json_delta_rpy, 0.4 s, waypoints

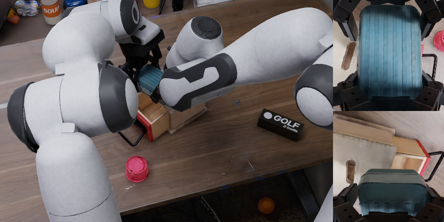R 537 -19 179, 30 19 -93, -57 82 -1, 85. L 586 20 179, -28 -19 -94, -57 82 0, 74. Camera -278 229 1212, 58 -18 -80, -29 -96 0

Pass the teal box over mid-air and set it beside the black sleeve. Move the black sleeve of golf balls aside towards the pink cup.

{"right": {"position": {"x": -2.1, "y": 2.0, "z": -0.1}, "rotation": {"roll": 0.2, "pitch": 1.0, "yaw": 0.1}}, "left": {"position": {"x": 0.1, "y": -0.1, "z": 0.1}, "grip": 0.41}}
